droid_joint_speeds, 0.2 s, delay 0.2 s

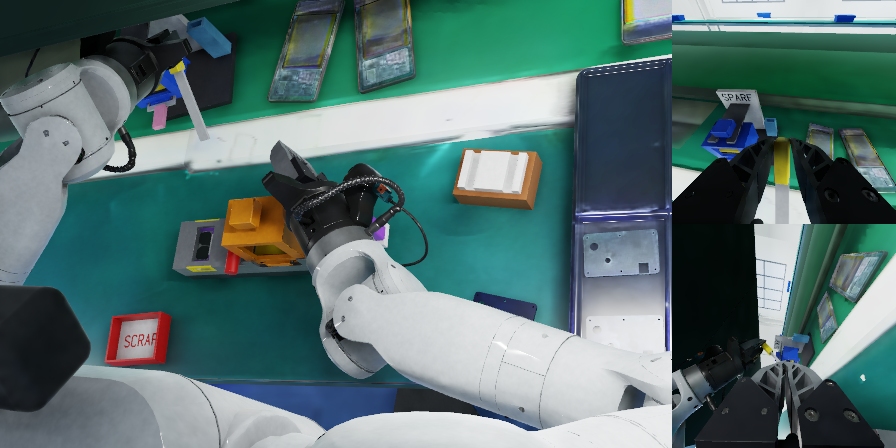R joints -69 -65 13 -104 110 -37 0, 378 153 129, 78 63 -3, 6 -13 -99, 0. L joints 75 -35 -70 -118 -89 35 61, 514 320 185, 78 19 -59, 23 -97 -2, 18. Camera 19 -339 817, 32 48 -82, 17 -88 -45

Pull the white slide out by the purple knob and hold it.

[0.00, 0.00, 0.00, 0.00, 0.00, 0.00, 0.00, 1.00, -0.16, 0.63, 0.51, -0.15, -0.94, -0.04, 0.09, 1.00]
